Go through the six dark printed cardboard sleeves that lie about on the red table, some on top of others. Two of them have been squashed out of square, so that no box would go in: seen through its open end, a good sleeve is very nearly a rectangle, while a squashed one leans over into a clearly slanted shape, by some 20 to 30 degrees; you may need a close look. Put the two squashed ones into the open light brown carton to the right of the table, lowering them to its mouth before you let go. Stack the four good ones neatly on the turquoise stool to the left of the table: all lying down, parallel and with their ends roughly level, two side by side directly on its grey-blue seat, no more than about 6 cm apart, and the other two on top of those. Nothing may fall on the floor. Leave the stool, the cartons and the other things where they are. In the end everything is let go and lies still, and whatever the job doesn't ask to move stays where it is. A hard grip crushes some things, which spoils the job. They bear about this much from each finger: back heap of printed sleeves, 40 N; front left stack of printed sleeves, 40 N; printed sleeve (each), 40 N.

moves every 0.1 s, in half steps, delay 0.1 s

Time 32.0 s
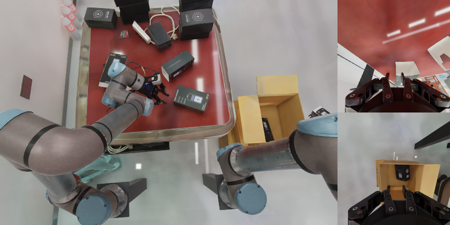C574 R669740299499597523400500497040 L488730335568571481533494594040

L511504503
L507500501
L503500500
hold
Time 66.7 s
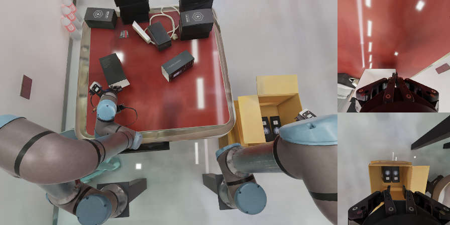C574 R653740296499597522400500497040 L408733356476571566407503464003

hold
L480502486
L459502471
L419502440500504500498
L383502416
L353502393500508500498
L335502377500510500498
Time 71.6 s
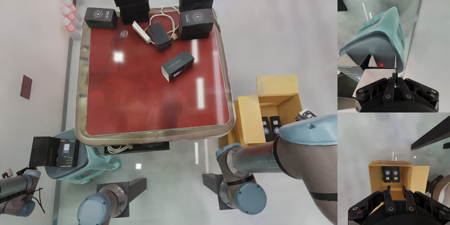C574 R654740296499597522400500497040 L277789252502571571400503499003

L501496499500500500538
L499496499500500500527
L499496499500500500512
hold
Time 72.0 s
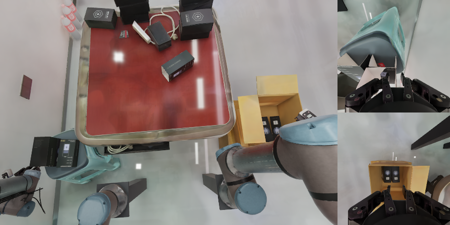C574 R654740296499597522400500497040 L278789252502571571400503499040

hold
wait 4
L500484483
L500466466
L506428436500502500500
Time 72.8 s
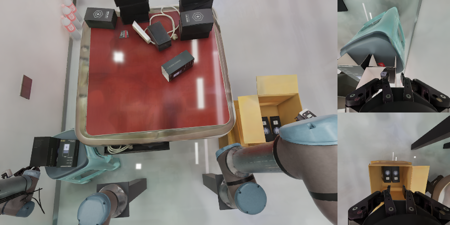C574 R654740296499597522400500497040 L277787251502571571400503499040

L515396414
L559376440499508501500
L602366471499512501500
L640370514500516503500
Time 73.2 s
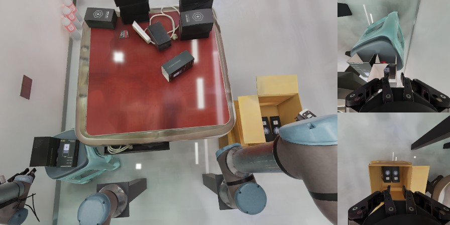C574 R654740296499597522400500497040 L281775243503571570400503501040

L666376545500518503500
L682386569501520501500
L688392583500522503500
L692402593501524501500
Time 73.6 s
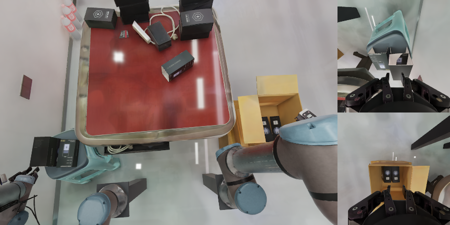C574 R654740296499597522400500497040 L301760248507571570400502509040

L695412601500526503500
L696422605500526503500
L696430611500528503500
L698440615500528503500
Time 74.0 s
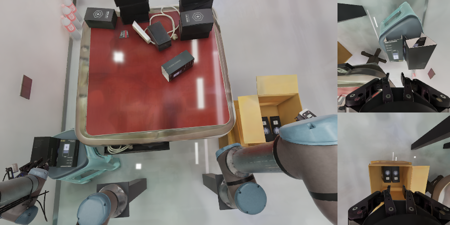C574 R654740296499597522400500497040 L324749261514571569402501519040

L696446619500530503500
L697452622500530503500
L697456625500532503500
L695460627501532501500
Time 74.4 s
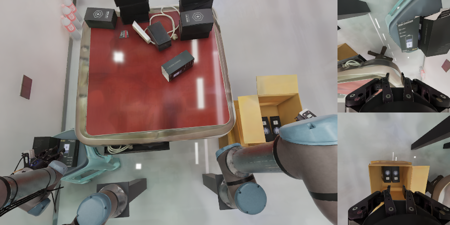C574 R654740296499597522400500497040 L347743276522571567405500531040

L697464628503532503500
L695468629503532503500
L694472631503532503500
L695474632503532503500
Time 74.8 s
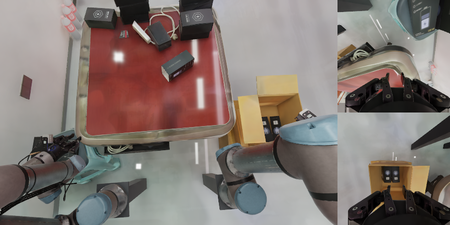C574 R654740296499597522400500497040 L370739292530571564410498544040

L695476632501532501500
L695476632501532501500
L697478631501532501500
L698476632503532503500
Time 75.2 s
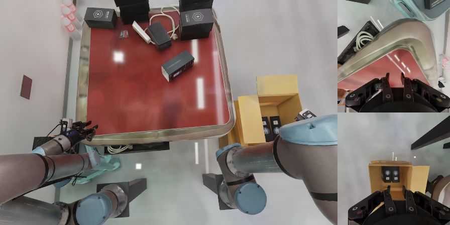C574 R654740296499597522400500497040 L393736308538571560417498556040

L699476631503532503500
L699474631503530503500
L701474629503530503500
L701474626501528501500
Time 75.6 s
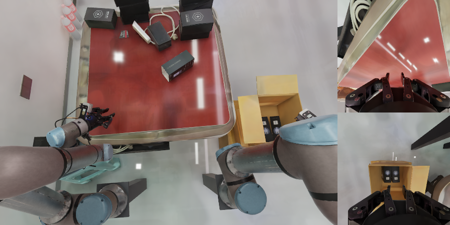C574 R654740296499597522400500497040 L416733324545571555425496566040

L701476626501528501500
L702476625501526501500
L704478624501524501500
L704478624501522501500
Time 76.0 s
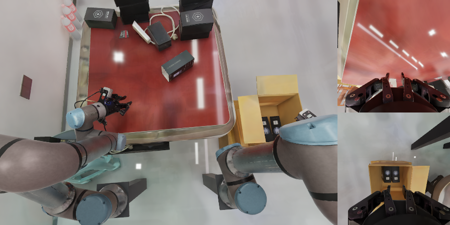C574 R654740296499597522400500497040 L440730339550570550433495574040

L705478622500522503500
L696478617500520503500
L688478611500518503500
L667482596500512500500
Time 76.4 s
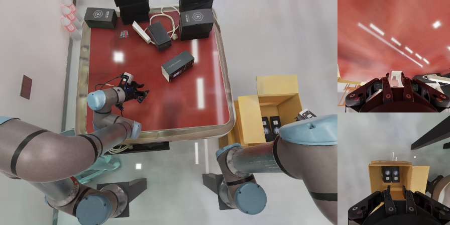C574 R654740296499597522400500497040 L464727354554571546440494580040

L645484583500510500500
L615488565
L588492550
L560496533
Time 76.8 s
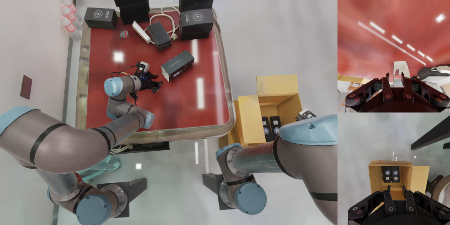C574 R654740296499597522400500497040 L480724364556570544443494582040

L537500519
L520502511
L510504504
L506504503
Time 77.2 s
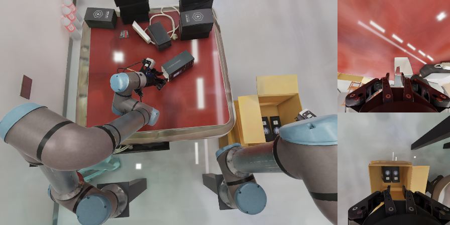C574 R654740296499597522400500497040 L484724366556570544443494582040

L503504500
L503504500
hold
hold
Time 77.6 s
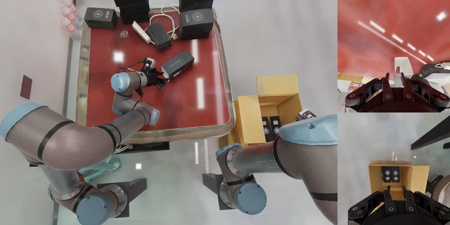C574 R654740296499597522400500497040 L485724366556571544443494582040

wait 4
L506524503
L511550506
L526572517
L537586525
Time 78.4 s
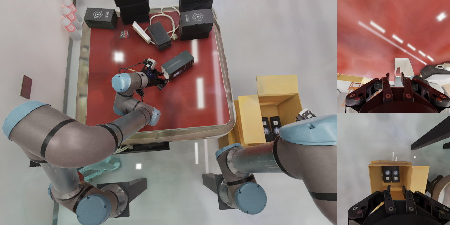C574 R654740296499597522400500497040 L486728366556571543443494582040

L544584532
L547578535
L541562532
L536548526
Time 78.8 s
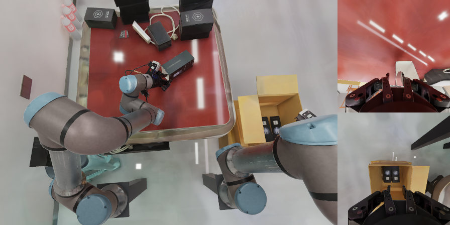C574 R654740296499597522400500497040 L491738370556571543443494582040

L524532518
L514520511
L509510506
L504504504
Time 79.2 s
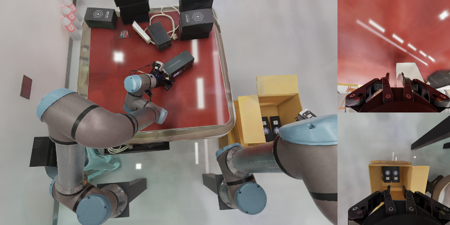C574 R654740296499597522400500497040 L494742372556571543443494582040

hold
hold
hold
hold
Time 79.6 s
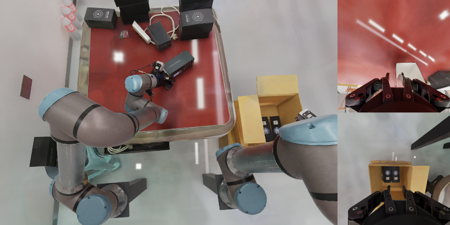C574 R654740296499597522400500497040 L494742373556571544443494582040

L499500499500502500460
L500500500500500500460
L500500500500500500460
hold
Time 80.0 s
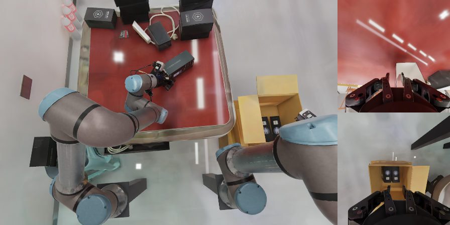C574 R654740296499597522400500497040 L494742373556571544444494582029

L500500500500500500471
L500500500500500500486
hold
hold
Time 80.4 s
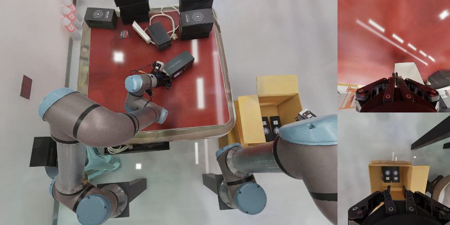C574 R654740296499597522400500497040 L494742373556571544444494582003

L500478500
L500456500
L500430500
L500410500
L500414500
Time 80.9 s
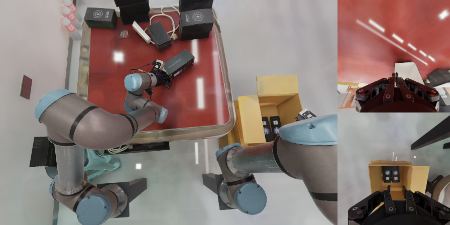C574 R654740296499597522400500497040 L494737373556571543444494582003

L500424500
L500446500
L500466500
L500480500
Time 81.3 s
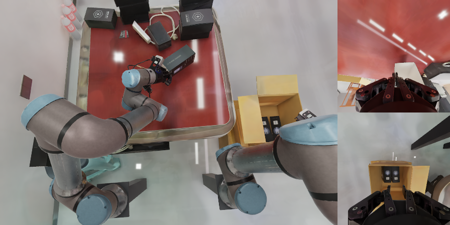C574 R654740296499597522400500497040 L494728372556571543444494582003

L500490500
L500494500
hold
hold
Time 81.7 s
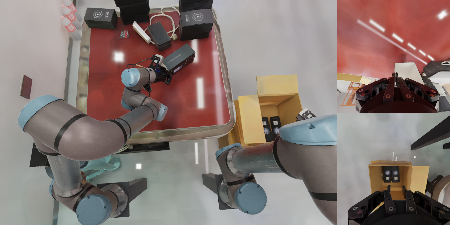C574 R654740296499597522400500497040 L494727372556571543444494582003

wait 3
L477500489
L456500476500498500497
L410498451500492500497
L372494431500488500497
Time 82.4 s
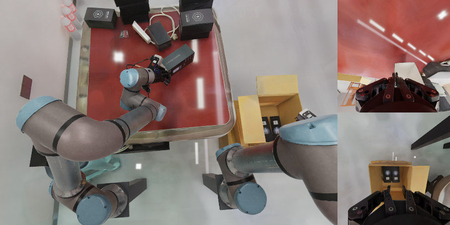C574 R654740296499597522400500497040 L491727371556571544443494582003

L339494413500484500497
L318492397500480500497
L306492389500476500497
L299492385500474500497
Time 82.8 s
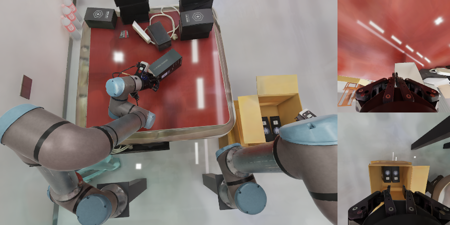C574 R654740296499597522400500497040 L471726360552571548437494578003

L298492381500470500497
L296494379500468500497
L296494376500468500497
L296494376500466500497
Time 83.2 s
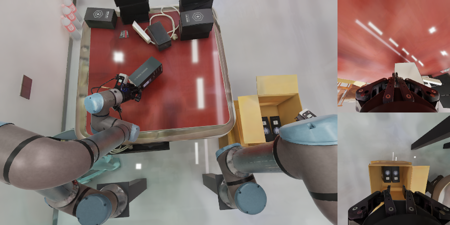C574 R654740296499597522400500497040 L447725346546571554428494570003

L298494375500464500497
L299494374500464500497
L301496372500462500497
L302496371500462500497
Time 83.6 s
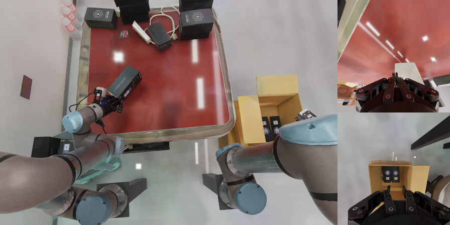C574 R654740296499597522400500497040 L422724332538571560419494558003

L302496368500462500497
L303496366500462500497
L305498365500462500497
L306500364500462500497
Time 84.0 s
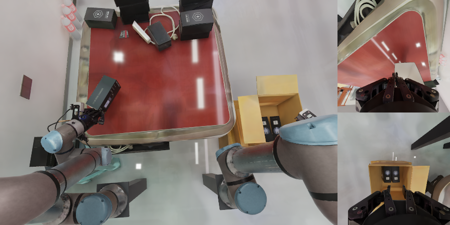C574 R654740296499597522400500497040 L398724316528571565411494544003

L309506361500462500497
L309510358500462500497
L313516356500464500497
L316524354500464500497
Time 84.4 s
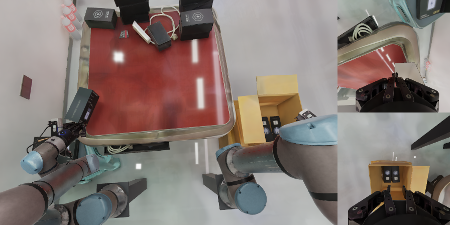C574 R654740296499597522400500497040 L375724300517571569405494530003

L322536351500466500497
L324550348500468500497
L339572348500470500497
L351594346500470500497
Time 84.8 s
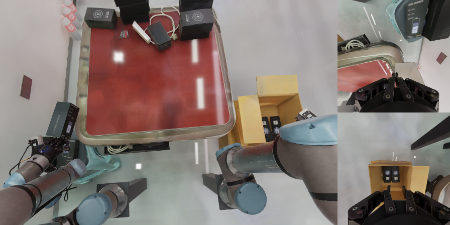C574 R654740296499597522400500497040 L353729283507571570402494516003

L380624351500472500497
L402648357500474500497
L425662371501478499497
L441670383501482499497
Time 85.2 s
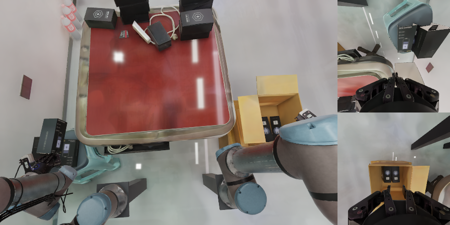C574 R654740296499597522400500497040 L338744265499571571400494505003

L452666409500488500497
L460660430500492500497
L467648454
L473638473
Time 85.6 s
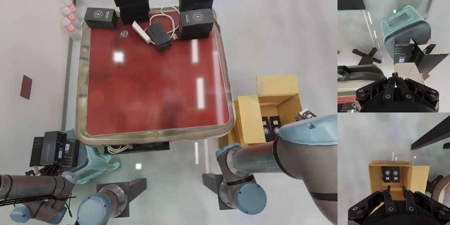C574 R654740296499597522400500497040 L332763255495571571400494500003

L479620485
L484604493
L489582497
L491566497
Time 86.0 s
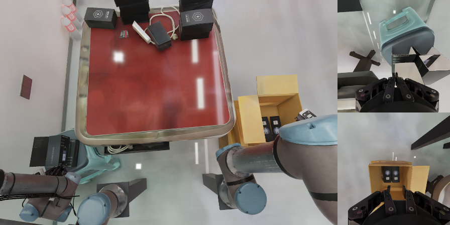C574 R654740296499597522400500497040 L329777253495571571400494499003

L496544499
L499528499
L500516500
L500508500
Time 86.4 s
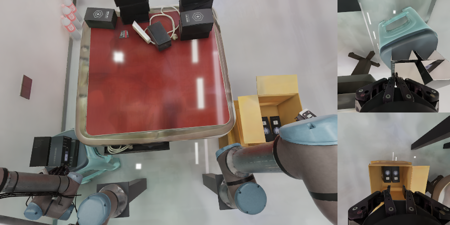C574 R654740296499597522400500497040 L329782253495571571400494499003

L500506500
hold
hold
hold
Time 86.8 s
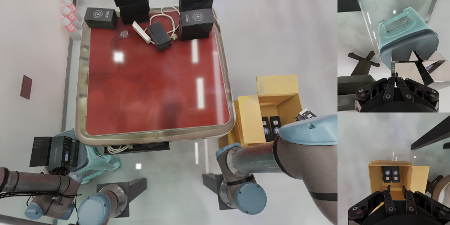C574 R654740296499597522400500497040 L329783253495571571400494499003

hold
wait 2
L501498499500500500537
L500496497500500500537
L501496499500500500537
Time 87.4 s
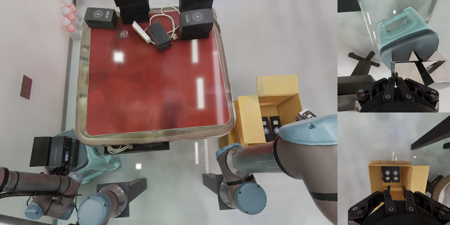C574 R654740296499597522400500497040 L329783253495571571400494499003

L501496499500500500537
L500498500500500500527
L500498500500500500512
hold
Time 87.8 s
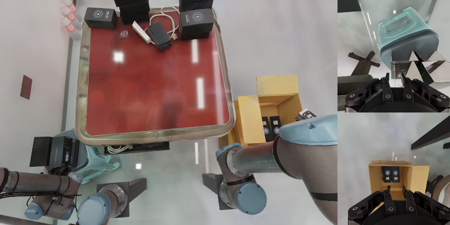C574 R654740296499597522400500497040 L329783253495571571400494499040

hold
L500482483
L502464466
L504432442
L505404421
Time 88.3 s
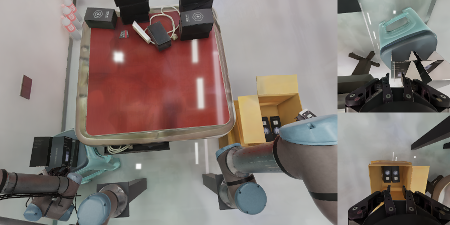C574 R654740296499597522400500497040 L329780250495571571400494499040

L505392421
L506388425
L506402442
L505420458
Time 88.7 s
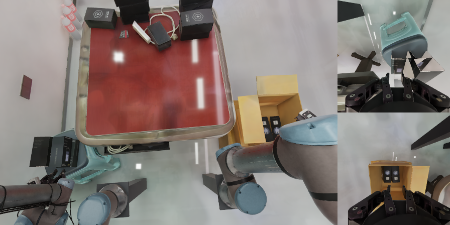C574 R654740296499597522400500497040 L329767241495571571400494499040

L505446474
L503466486
L501482493
L501492496
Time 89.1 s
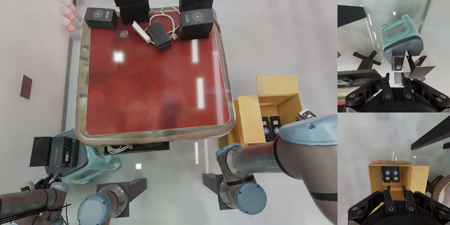C574 R654740296499597522400500497040 L330761238495571571400494499040

hold
hold
hold
hold
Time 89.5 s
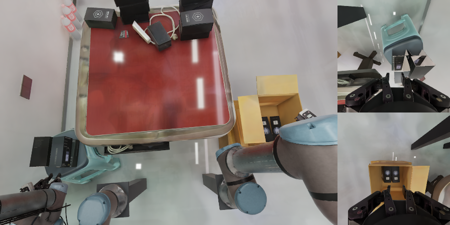C574 R654740296499597522400500497040 L330760238495571571400494499040

hold
hold
hold
hold
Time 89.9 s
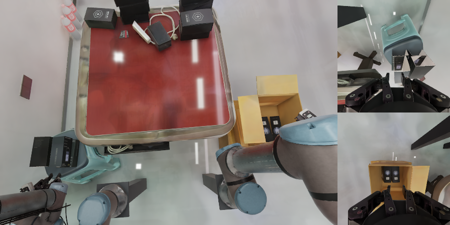C574 R654740296499597522400500497040 L330760238495571571400494499040

hold
hold
hold
hold
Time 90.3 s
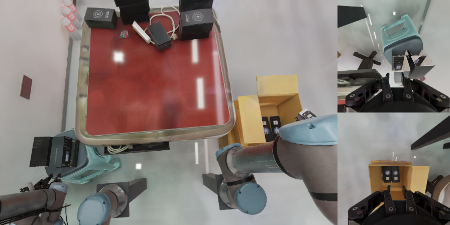C574 R654740296499597522400500497040 L330760238495571571400494499040

hold
hold
hold
hold
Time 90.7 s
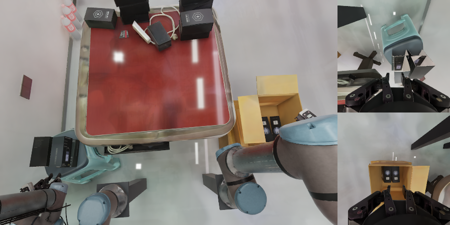C574 R654740296499597522400500497040 L330760238495571571400494499040

done
